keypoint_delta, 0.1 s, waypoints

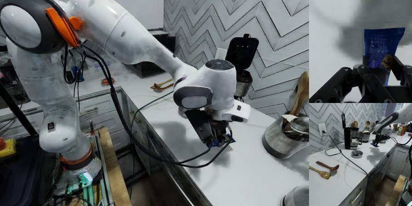R 254 445 356, 25 97 4, -18 0 98, 42. Camera 515, -1 57 82, 100 2 0

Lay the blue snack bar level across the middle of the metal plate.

R488493520494500542509500462
